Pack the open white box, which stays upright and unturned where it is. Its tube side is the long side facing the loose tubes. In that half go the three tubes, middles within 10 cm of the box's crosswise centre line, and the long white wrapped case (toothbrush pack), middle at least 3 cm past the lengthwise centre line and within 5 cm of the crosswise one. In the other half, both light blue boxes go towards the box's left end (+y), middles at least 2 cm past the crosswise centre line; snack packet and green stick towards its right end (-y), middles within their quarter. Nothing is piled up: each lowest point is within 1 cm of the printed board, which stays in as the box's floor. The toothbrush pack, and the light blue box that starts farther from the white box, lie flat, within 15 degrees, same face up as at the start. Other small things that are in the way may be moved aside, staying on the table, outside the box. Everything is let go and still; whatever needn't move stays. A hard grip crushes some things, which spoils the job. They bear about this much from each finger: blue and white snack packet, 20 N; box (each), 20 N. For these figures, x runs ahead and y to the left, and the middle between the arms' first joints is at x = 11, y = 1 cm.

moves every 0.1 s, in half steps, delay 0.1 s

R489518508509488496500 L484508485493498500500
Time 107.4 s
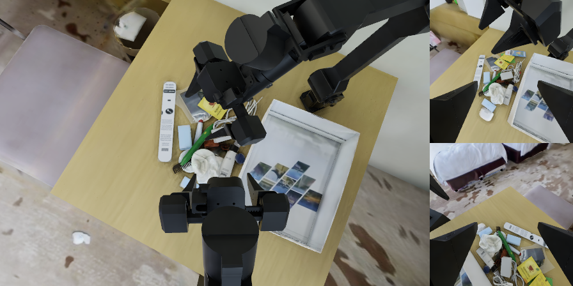C577 R489624291431565468458500591087 L501623264498564577600500502086

R479536515519478489500 L469516471487496499500
R464562529532460479489 L445528444476494498500
R456576532540448476489 L426536425469494498500
R450586541543444474489 L415542413463492497500
R449586539544442473500 L410544410460492497500
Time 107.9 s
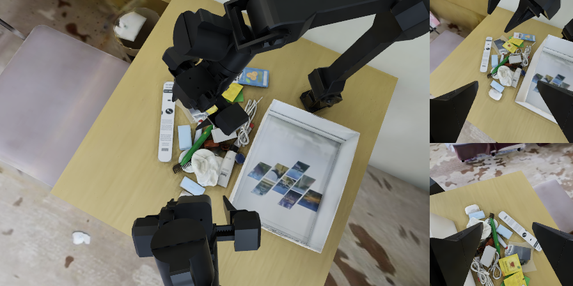C577 R481640297455583467428488569072 L486630249496579561600499507086

R449584542544442473489 L409542408462492498500
R450584541546442472500 L409542408462492498500
R450586544546444472500 L415542413463492497500
R448586545544444473500 L417540417463492497500
R455596537537452476488 L436530435472494498500
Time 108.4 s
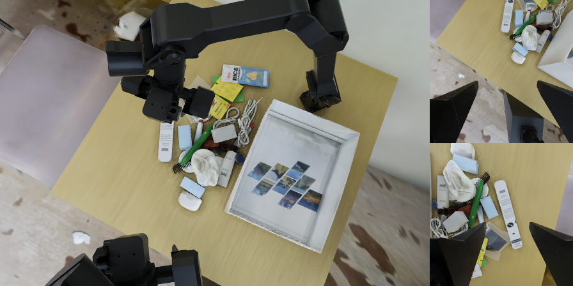C577 R470659307488598485404492526062 L466639229496593536599498514086

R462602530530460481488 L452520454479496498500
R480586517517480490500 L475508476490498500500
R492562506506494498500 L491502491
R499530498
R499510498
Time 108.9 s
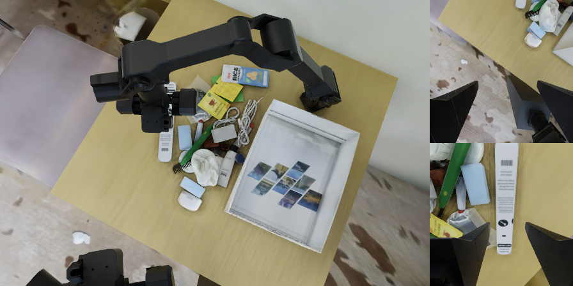C577 R464680312500600500400500502050 L458643221497597524599499517086

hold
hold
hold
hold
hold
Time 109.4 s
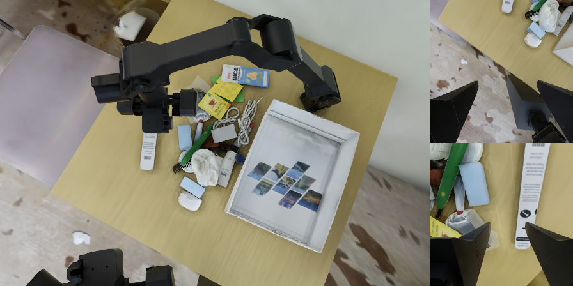C577 R464680312500600500400500502050 L458643221497597524599499517086

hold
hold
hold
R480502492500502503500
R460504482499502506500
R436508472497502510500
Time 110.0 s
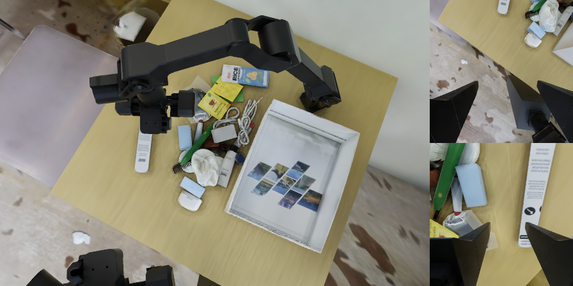C577 R460680311498600500400498503050 L458643221497597524599499517086

R424510466497502512500
R445524475499502508506
R473536487500502503506
R490540497
R493540500
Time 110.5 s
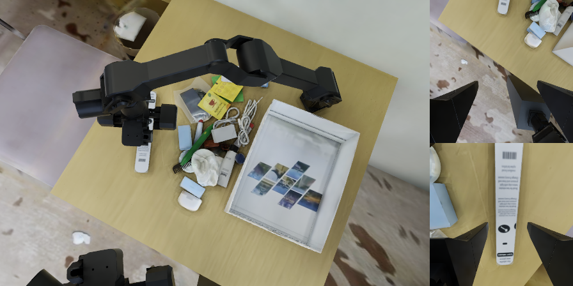C577 R450686306494600499400494504056 L458643221497597524599499517086

R496536501
R496536501
R498522501500500500493
R498508501500500500493
R500500500500500500486
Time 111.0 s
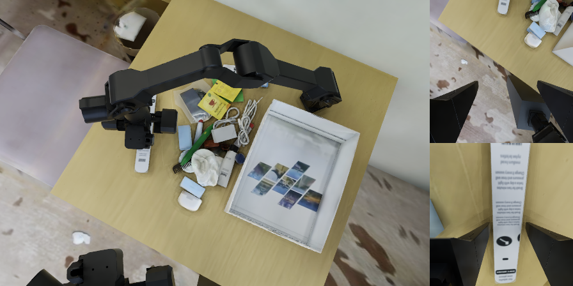C577 R449694306494600499400494504046 L458643221497597524599499517086

R499498498500500500486
R500498500500500500486
R500500500501500502490
R498500501500500500493
R500498500500500500492
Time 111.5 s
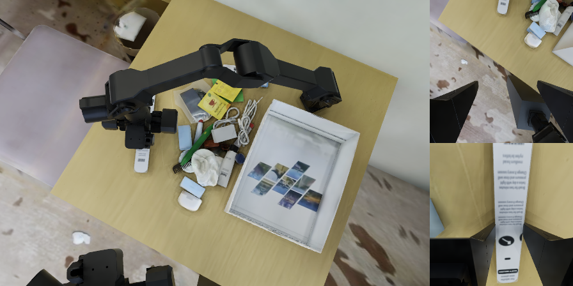C577 R449694306494600499400494504033 L458643221497597524599499517086

R500500500500500500493
R500502500500500500493
hold
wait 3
R503476500
R504452499
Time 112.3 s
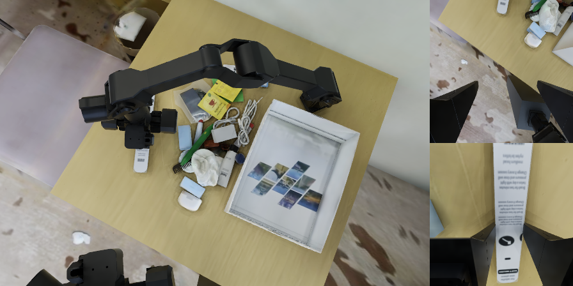C577 R449693306493600499400493504033 L458643221497597524599499517086

R530424491501504504490
R558408481500506507490
R582408470501510509490
R595410468501512509490
R603412468501512509504
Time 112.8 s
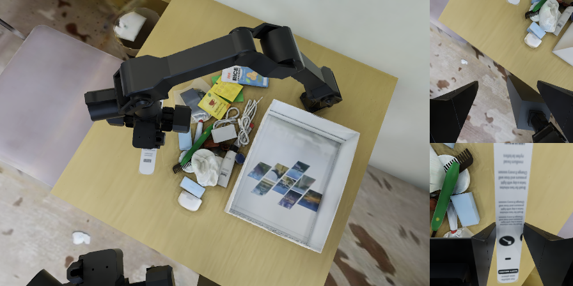C577 R461674302489599500401489509032 L458643221497597524599499517086

R603412465500512510500
R607420464500514510500
R612428464500514510490
R620452458501516509490
R626470456503516510490
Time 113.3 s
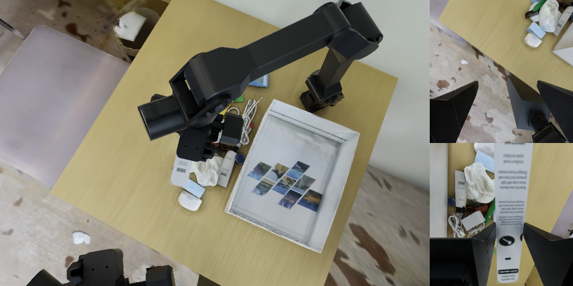C577 R487653292480598503404480520032 L458643221497597524599499517086

R631490452503516510504
R632498454501518512500
R630508455503518510500
R630516458503518510500
R592560470503512508490
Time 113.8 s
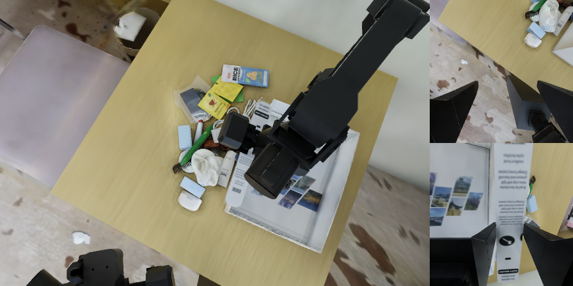C577 R520651280471595510411469532032 L458643221497597524599499517086

R555602480502510506490
R514614495502504503504
R497600502
R492572503
R497550500500500500490
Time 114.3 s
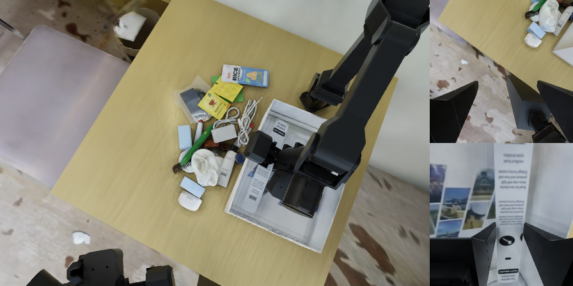C577 R529673278467594513414465537032 L458643221497597524599499517086

R499524498
R500508500
R500500500500500500514
R500500500500500500510
R500500500500500500507
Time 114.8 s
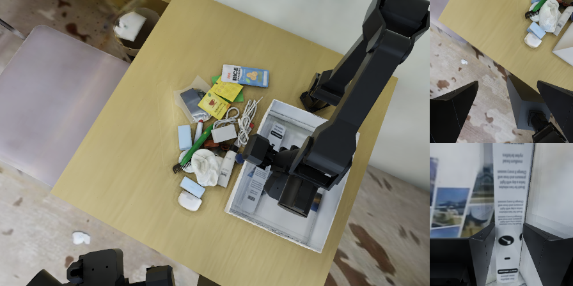C577 R529678278467594513414465536046 L458643221497597524599499517086

hold
hold
hold
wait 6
R501480502
R501458502
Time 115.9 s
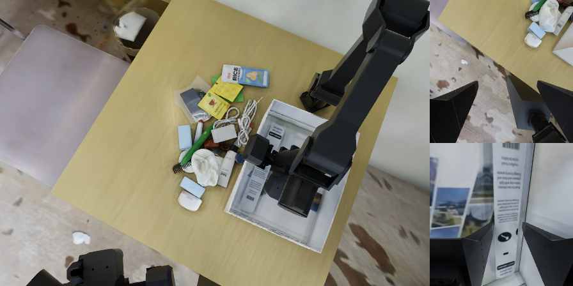C577 R529677278467594513414465537041 L458643221497597524599499517086

R506420498
R510394497
R510390525496516495536
R507402557494530492536
R498442596489550488522
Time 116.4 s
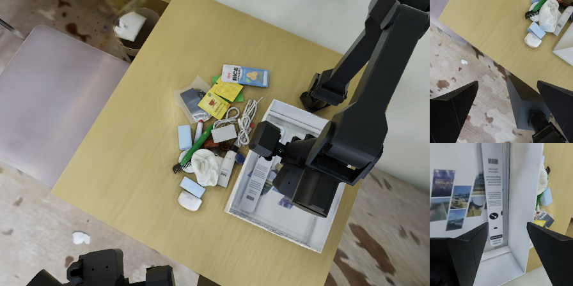C577 R531653282471595515417468546076 L458643221497597524599499517086

R491476617487560485500
R489502629484566485500
R488508627482566488500
R486526624485562489500
R486542621487562485500
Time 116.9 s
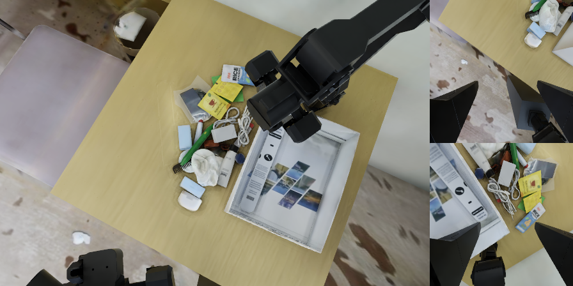C577 R528652310488598513448483584078 L458643221497597524599499517086

R489564611486556488500
R488576603485552493500
R487584598485550496500
R489586597483548497500
R492590585485542496500
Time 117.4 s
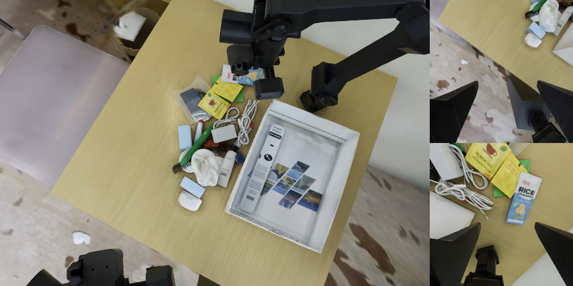C577 R525668336499600502492498600078 L458643221497597524599499517086

R491592573488536497500
R494578539493520497500
R498562514497506500500
R499534498
R499512498
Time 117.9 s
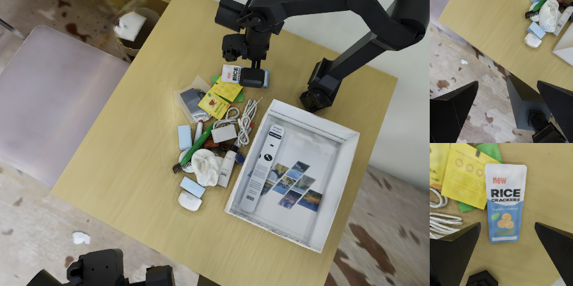C577 R524688347501600495512505599078 L458643221497597524599499517086

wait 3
R500504500
R500506500
R500508497
R500508497501502502500
R499508498
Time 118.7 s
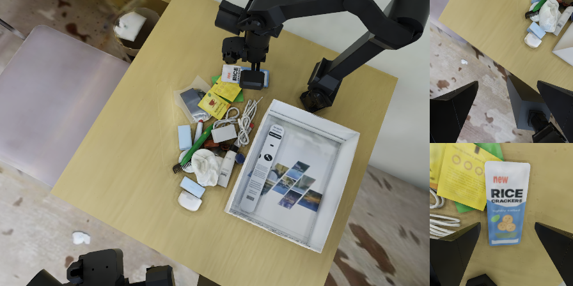C577 R524689347501600495512505599078 L458643221497597524599499517086

R500510497
R500508497
R500508497
R499510498
R499508498
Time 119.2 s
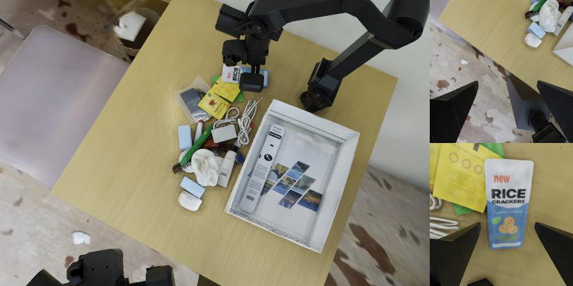C577 R524691346500600495513505599078 L458643221497597524599499517086

R500508500
R500508500
R500510500
R502510499
R502508499
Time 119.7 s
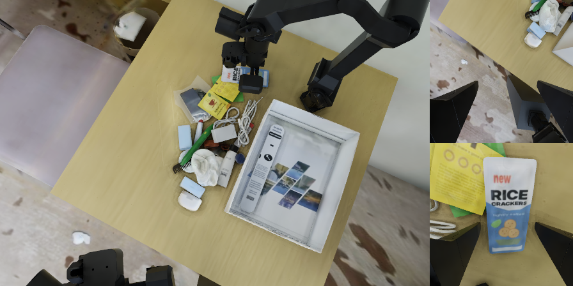C577 R524693346500600495513505599078 L458643221497597524599499517086

R500506500
R500508500
R500510500
R500510500
R500508500
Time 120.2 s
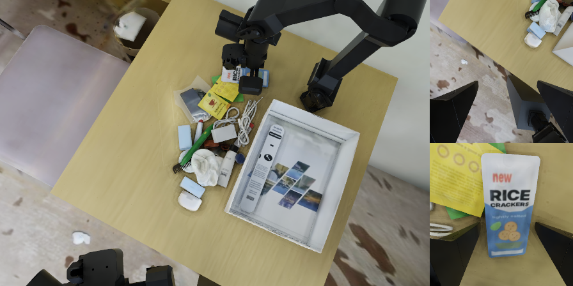C577 R524695346500600496513504599077 L458643221497597524599499517086

R500500500
R500500500
R500500500
R502498499
R502496499
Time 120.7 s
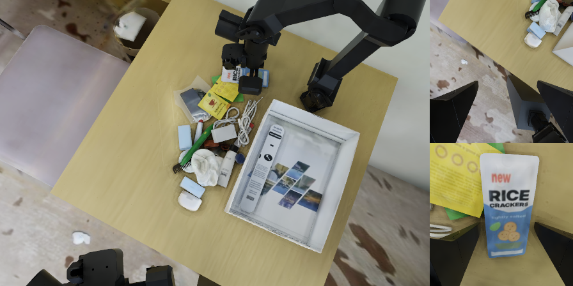C577 R524695346500600496513504599077 L458643221497597524599499517086

R499496498
hold
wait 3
R500498500501500502495
R500500500501500502495
R500500500500500500492
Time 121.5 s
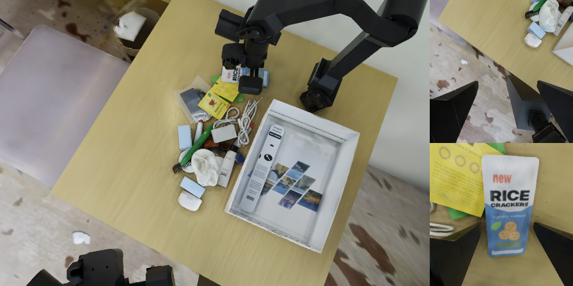C577 R524694346500600496513504599072 L458643221497597524599499517086

R500500500500500500492
R500500500500500500495
R502502499500500500496
R500500500500500500494
hold
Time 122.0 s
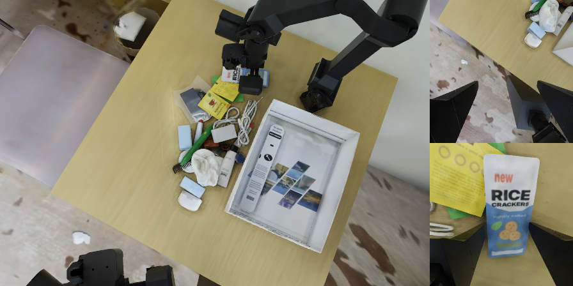C577 R524694346500600496513504599058 L458643221497597524599499517086

hold
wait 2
R500502500500500500495
R500500500500500500495
hold
R502500499500500500507
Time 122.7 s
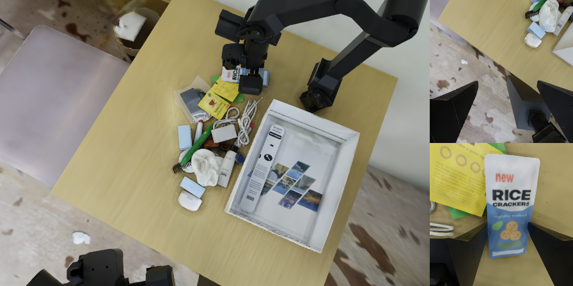C577 R524694346500600496513504599055 L458643221497597524599499517086

R500500500
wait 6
R501478502
R502454503
R510422483499488498500
R521402460496478498500
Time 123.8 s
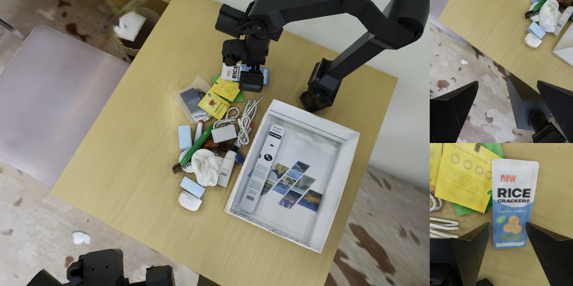C577 R524688346500600496512504599051 L458643221497597524599499517086

R527392438499464508500
R538392426500458517500
R537392421499454530500
R536392420497454537500
R540400412489450540500
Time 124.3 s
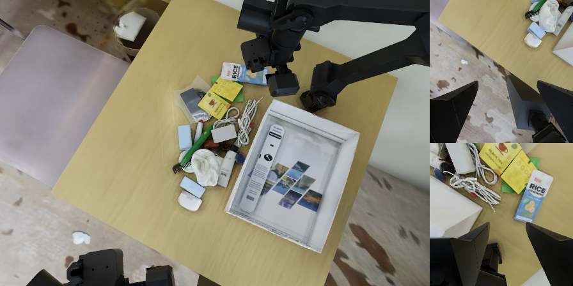C577 R532659328485599492475504597051 L458643221497597524599499517086

R545408406484446539500
R553434393474436526500
R558456382469428512500
R563480375485424486500
R566494376502424469500
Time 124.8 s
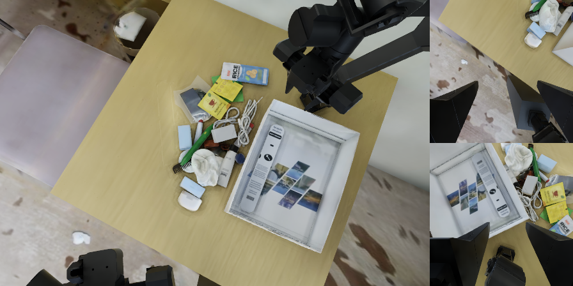C577 R546644301483590461425514565051 L458643221497597524599499517086

R562532391521434468500
R556562407526442474500
R540600449533464481500
R522624486537488486500
R512618503527498490500
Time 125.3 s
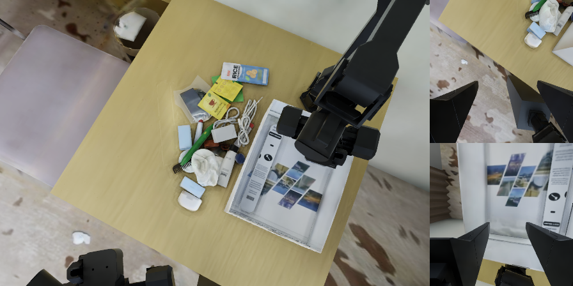C577 R557663284518597486410522537051 L458643221497597524599499517086

R508598504514500495500
R503568500
R502548499
R499520498
R500506500
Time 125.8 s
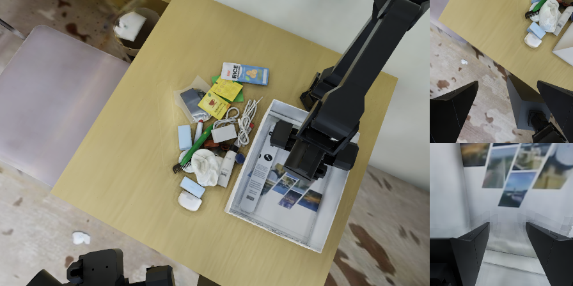C577 R558679284520598492410522538051 L458643221497597524599499517086

R500500500500500500512
R499500498500500500512
R499500498500500500506
hold
hold
